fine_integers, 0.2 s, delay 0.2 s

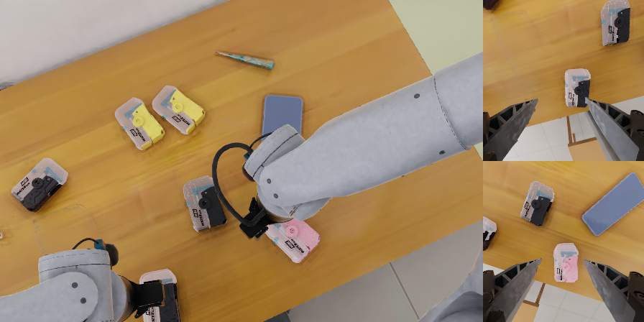R 265 -140 113, 1 1 -100, 33 -95 -1, 68. L 226 132 116, -1 0 -100, -27 -96 0, 78. Camera 143 -25 987, 24 -11 -96, -41 -91 0
26453,-13994,11301,-30890,-5163,-143,6825,22644,13156,11570,31092,-4328,-126,7804

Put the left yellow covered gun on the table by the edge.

31144,-11111,10704,-30906,-4969,-578,6751,25813,17746,11711,31169,-4091,-68,7840
